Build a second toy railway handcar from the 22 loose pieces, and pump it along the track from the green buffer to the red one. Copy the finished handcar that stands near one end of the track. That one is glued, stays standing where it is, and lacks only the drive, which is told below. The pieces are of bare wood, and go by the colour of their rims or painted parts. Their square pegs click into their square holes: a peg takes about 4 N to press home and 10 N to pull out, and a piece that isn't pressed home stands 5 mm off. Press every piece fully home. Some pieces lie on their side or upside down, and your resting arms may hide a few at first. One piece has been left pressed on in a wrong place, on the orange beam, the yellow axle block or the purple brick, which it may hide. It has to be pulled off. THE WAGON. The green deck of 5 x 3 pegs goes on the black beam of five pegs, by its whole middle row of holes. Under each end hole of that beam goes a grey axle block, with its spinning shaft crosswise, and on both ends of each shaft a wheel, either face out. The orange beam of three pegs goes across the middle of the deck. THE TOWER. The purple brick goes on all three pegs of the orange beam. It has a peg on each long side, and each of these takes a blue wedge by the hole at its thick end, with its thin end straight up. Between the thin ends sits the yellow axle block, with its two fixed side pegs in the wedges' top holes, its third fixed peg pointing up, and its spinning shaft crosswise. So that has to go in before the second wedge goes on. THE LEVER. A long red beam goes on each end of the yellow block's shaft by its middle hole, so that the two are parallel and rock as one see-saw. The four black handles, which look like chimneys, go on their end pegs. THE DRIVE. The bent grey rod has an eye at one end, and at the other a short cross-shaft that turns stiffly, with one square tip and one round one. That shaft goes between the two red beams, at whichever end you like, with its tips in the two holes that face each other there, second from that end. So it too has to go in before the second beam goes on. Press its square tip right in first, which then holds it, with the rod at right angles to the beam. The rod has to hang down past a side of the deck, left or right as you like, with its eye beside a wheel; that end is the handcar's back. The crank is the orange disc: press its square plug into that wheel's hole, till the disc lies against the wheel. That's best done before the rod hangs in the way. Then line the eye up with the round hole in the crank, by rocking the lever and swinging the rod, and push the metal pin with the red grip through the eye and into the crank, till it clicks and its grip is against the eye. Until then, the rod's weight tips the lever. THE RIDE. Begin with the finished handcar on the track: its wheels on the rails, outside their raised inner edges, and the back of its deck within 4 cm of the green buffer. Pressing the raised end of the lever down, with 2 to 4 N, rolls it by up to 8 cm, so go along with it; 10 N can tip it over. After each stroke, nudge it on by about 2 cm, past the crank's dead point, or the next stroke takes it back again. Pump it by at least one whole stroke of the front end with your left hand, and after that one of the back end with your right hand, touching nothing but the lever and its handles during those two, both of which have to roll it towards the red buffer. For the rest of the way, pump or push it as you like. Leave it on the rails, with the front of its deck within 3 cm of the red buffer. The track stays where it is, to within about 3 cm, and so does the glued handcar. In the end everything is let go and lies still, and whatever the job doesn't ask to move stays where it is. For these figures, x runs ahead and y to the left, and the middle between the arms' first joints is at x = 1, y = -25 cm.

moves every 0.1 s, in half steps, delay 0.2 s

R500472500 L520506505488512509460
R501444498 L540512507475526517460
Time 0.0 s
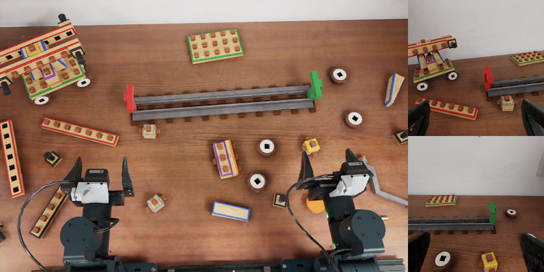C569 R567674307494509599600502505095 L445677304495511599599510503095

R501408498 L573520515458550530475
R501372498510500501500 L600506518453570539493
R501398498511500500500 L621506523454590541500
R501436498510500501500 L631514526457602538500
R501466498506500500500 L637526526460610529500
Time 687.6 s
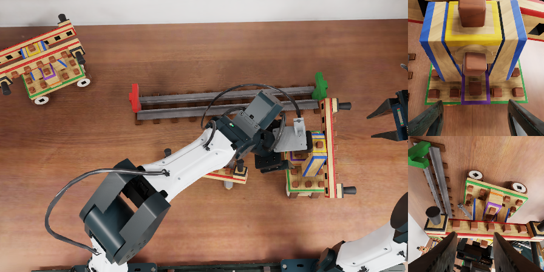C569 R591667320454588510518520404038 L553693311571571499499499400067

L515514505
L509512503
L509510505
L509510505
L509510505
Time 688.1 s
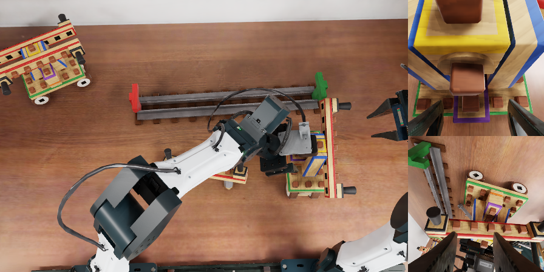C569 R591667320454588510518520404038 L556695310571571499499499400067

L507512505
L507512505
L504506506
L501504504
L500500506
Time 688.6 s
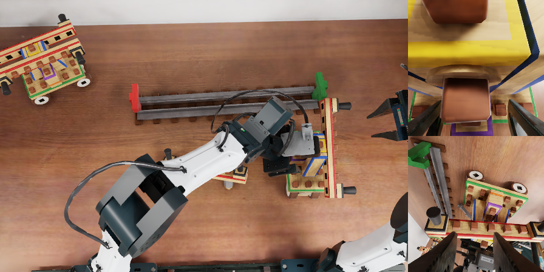C569 R591667320454588510518520404038 L558698310571571499499499400067

L498500506
L498500506
L498502506
L499502504
hold
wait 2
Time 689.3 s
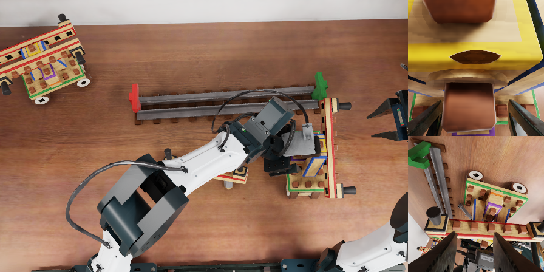C569 R591667320454588510518520404038 L558698311570571500500499400067

hold
L500500500500500500460
L500500500500500500460
L500500500500500500460
L500500500500500500469
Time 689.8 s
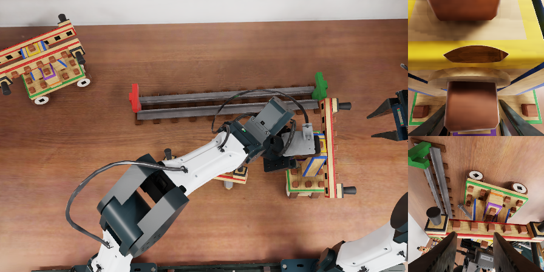C569 R591667320454588510518520404038 L558698311570571500501500400031

L500500500500500500470
L500500500500500500470
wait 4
L500472500
L500442500
L500404500
L503372503503502492490
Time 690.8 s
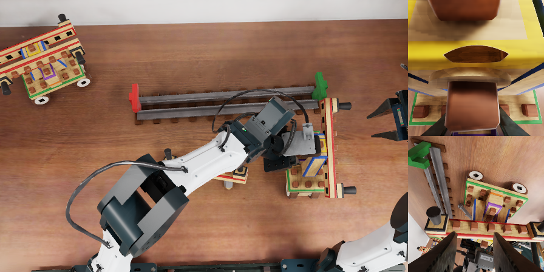C569 R591667320454588510518520404038 L557697311568573499501498400031

L502342501505496491490
L505312498507492486490
L495296485510482484490
L481288470509472486490
L460292456508462488490
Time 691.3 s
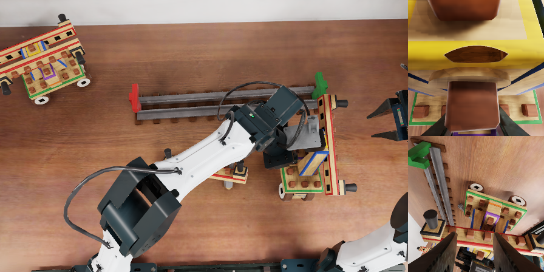C569 R591667320454588510518520404038 L553688309557582497508491401031

L450302455508456488490
L433328455508448490490
L420350457506444494490
L407374457508440494490
L399396456510438495490
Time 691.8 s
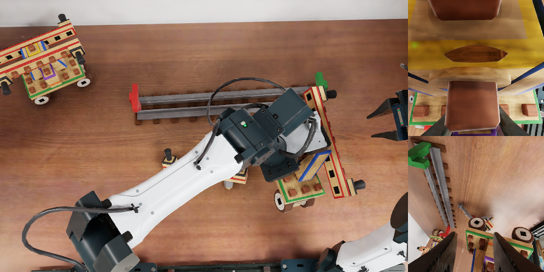C569 R591667320454588510518520404039 L542666299547588509534492406031

L389422459513436494490
L378448460511434498490
L374472467513432498490
L373484475516430497490
L375498482521432495490
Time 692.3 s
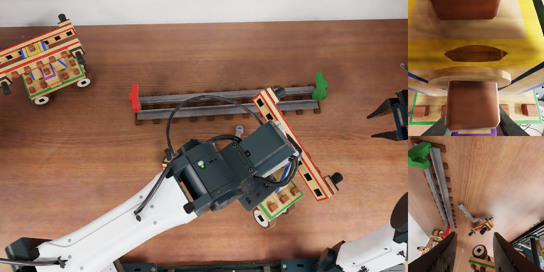C569 R591667320454588510518520404039 L523657288535590526564497424031

L373506488524432491490
L377520495529436491490
L383528502532436488490
L392540507534440487490
L395548510534442487490
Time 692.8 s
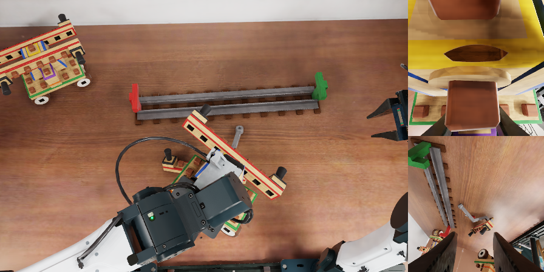C569 R591667320454588510518520404039 L501665281521588543587503451031

L402556515534446487490
L407562518536450487490
L419568520536456487490
L424574522536460489490
L443570525530468492490
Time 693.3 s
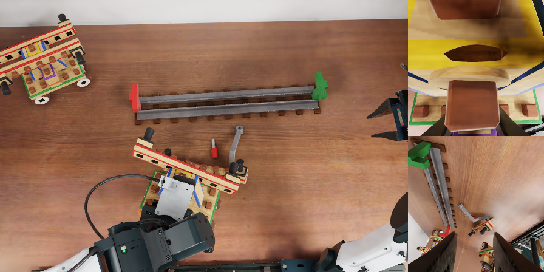C569 R591667320454588510518520404039 L484683279512581557597502476031

L456566523527476495490
L471546524524482498490
L474532521521488501490
L477518517516490501490
L475514510511492504490
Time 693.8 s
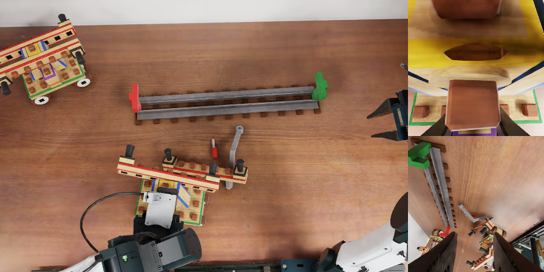C569 R591667320454588510518520404039 L480696281511574566599497487031

L478510507509494503490
L481510506508494503490
L481510506508494503490
L482510504506494502490
L484508503504496501490
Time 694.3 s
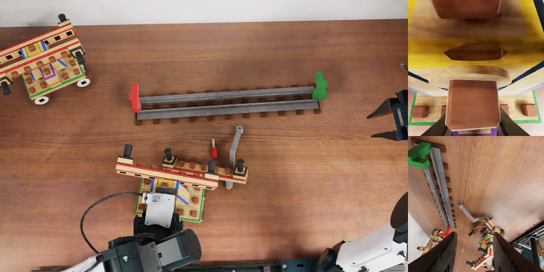C569 R591667320454588510518520404039 L479697282509572568599499488031

L489506500
L494506500
L496506501
L496506501
L494506500
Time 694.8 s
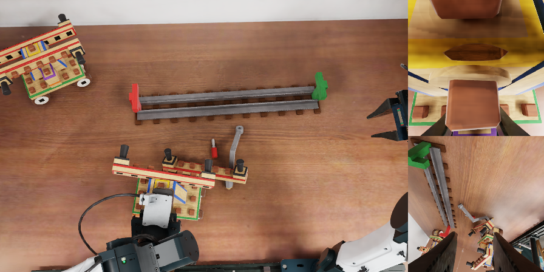C569 R591667320454588510518520404039 L478697282508571570599499489031

L494506498
L494506498499498502540
L494506498499498502540
L494504498499500502540
L498500499499500502523
L500498500499502502517
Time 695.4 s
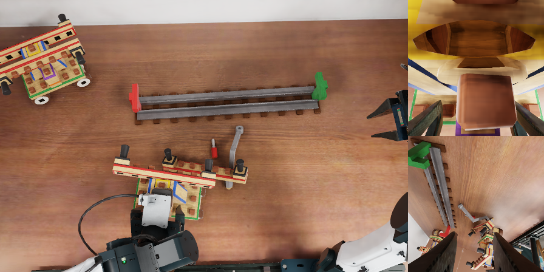C569 R591667320454588510518520404039 L477698282508571570600498491074

L500498500499502502506
hold
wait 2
L500482483
L497464465
L508416458489490494500
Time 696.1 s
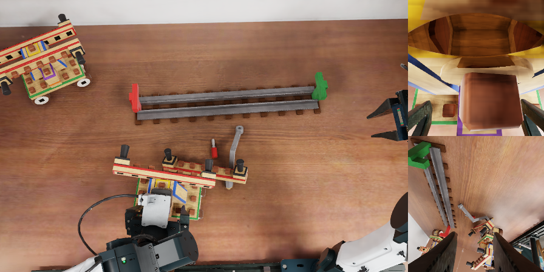C569 R591667320454588510518520404039 L475699281505572569599503490091

L521374463483474483500
L530352487453458482500
L528354504426448483500
L533392526407472489500
L547436535398506490500
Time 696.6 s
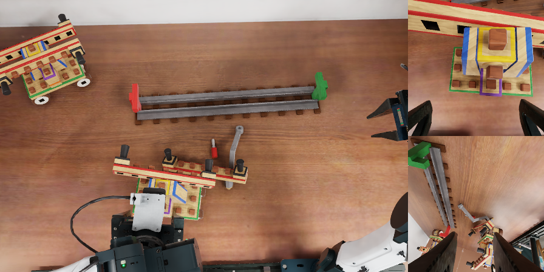C569 R591667320454588510518520404039 L472675277489585552599507509091

L549488536405536486500
L553512537419550478500
L541514529440548471500
L536500530457538466500
L530492517476528472500
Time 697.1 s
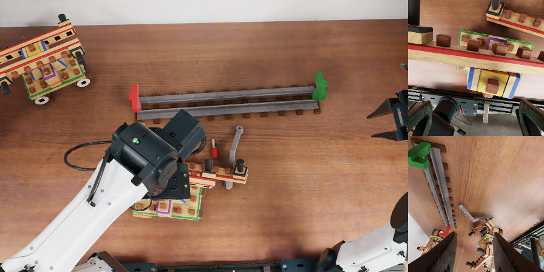C569 R591667320454588510518520404039 L475670288488599496599512503091

L527492507488520479500
L523492500495512485500
L519492500498506489500
L516492503499502491500
L516492503499502491500
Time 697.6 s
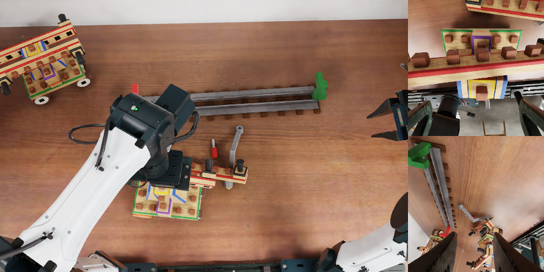C569 R591667320454588510518520404039 L477671289496599487600503491091

L511494504500500494500
L508498503
hold
hold
hold
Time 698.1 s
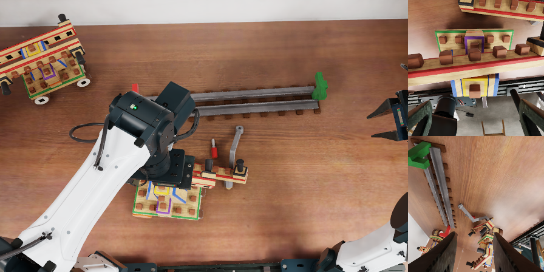C569 R591667320454588510518520404039 L479670290499599486600499490091

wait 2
L499516497
L498530495
L495530490
L491530482494500504500
L493528485
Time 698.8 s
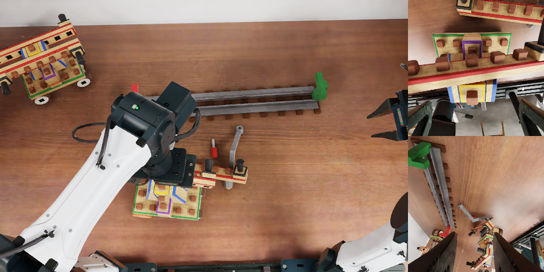C569 R591667320454588510518520404039 L479672290500599486600499490091

L493530485
L493524485
L493520485
L495520485
L493520483
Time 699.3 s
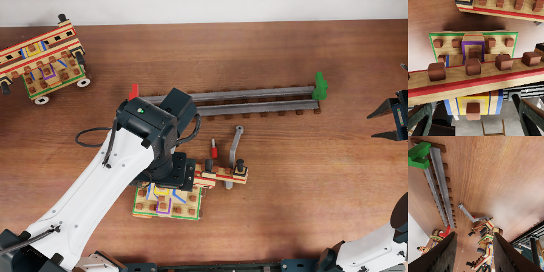C569 R591667320454588510518520404039 L479676290499599485600500490091

L493518483
L495516483
L495512485
L495508485
L495506485
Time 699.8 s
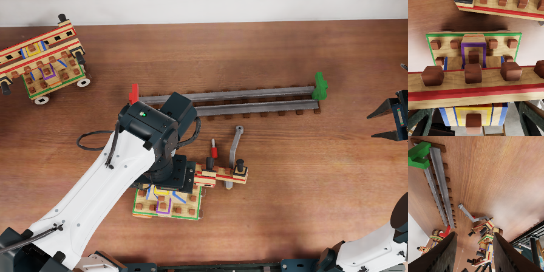C569 R591667320454588510518520404039 L479679290499599485600500490091

L496504486
L496504486
L497502490
L498502495
L499502497
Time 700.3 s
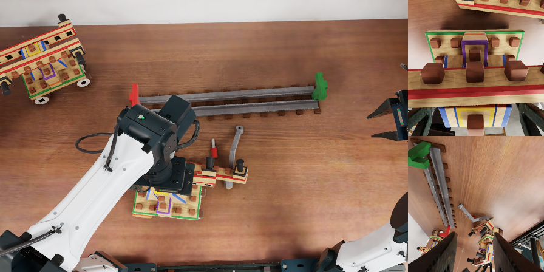C569 R591667320454588510518520404039 L478680288499599485600500490091

hold
hold
hold
L500500500501500498460
L500500500501500498460
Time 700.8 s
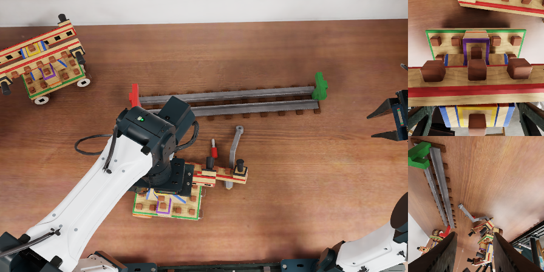C569 R591667320454588510518520404039 L478680288499599485600500491091

L500500500500500500460
L498500499500500500460
L498500499500500500460
L500500500500500500460
hold
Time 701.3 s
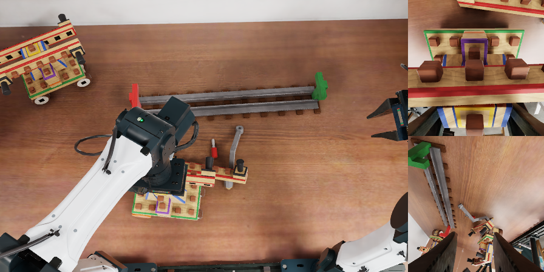C569 R591667320454588510518520404039 L478680288499599485600499491064

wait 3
R482504511503480499529 L498472499
R461510520508462496529 L498446499
R428520536517430495514 L487420512510492497490
R401524548523404493500 L481404536522482491490
R385526551529390495500 L451416542531468490490
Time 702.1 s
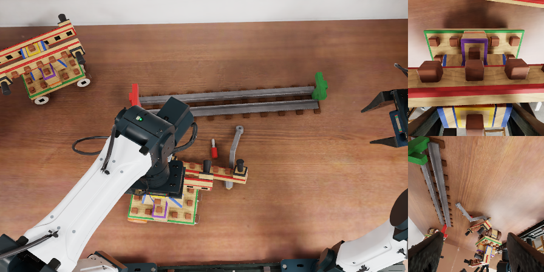C569 R587669322453588504531521407067 L476676285497598481600501491064

R379526549535382497500 L417426531534454493490
R374528539536380500500 L397442517537448498490
R370528533537378502500 L390454512538446501490
R364530518537378504500 L395492514533460503490
R361532511537378509500 L405524522528476505490
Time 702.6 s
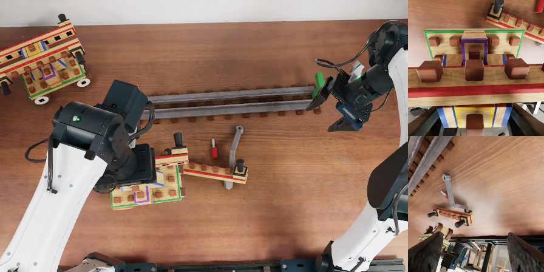C569 R560677329457589483584533457067 L461664290505600501598494521064

R359534497534378512500 L433552528517502506490
R357538491533378516500 L457562525511522506490
R356542475530376517500 L480536516507524505490
R354544464529376519500 L490506509506518502490
R358546453526380522500 L497488509508512503490
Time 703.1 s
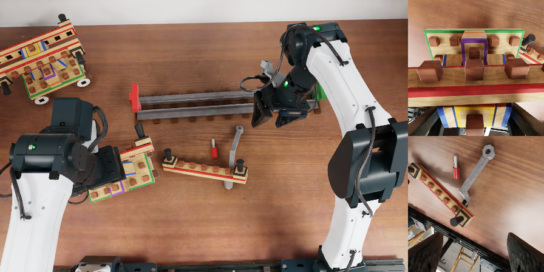C569 R531686327469590468585541533067 L448675294503599512596493529064

R365546444524384523500 L496486511508508501490
R392550445518404521500 L498486512508506501490
R413552451515422518500 L498486512508504501490
R447550463509452512500 L499486510508502501490
R475554464501474503500 L499486510506502500490
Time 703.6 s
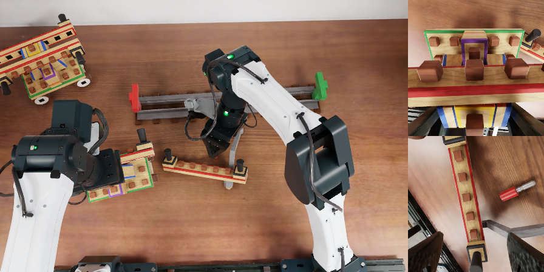C569 R505697316481591463537541583067 L448675294503599512597494524064

R492540474498486499500 L497488508
R498522482496492499500 L499488508
R496510488498494499500 L499488508
R493508489498494499500 L502490507
R493508489498494499500 L501494504
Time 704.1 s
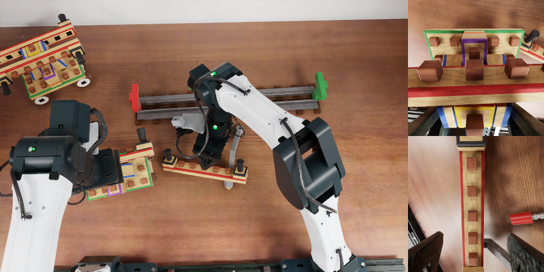C569 R502703313483591463529541587067 L447674295503599514597494523064

R493508489498494499500
R494506492
R496504494
R499502497
hold
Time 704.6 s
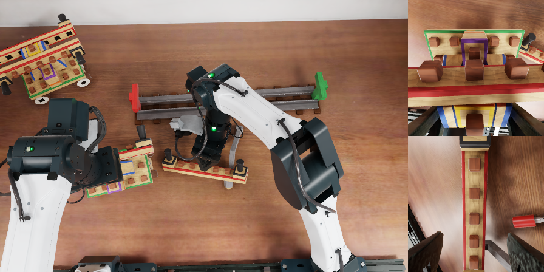C569 R502704312484591462527541587067 L448673295503599515597493523064

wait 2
R498514493
R496526488
R499524485
R499518485
R498516489
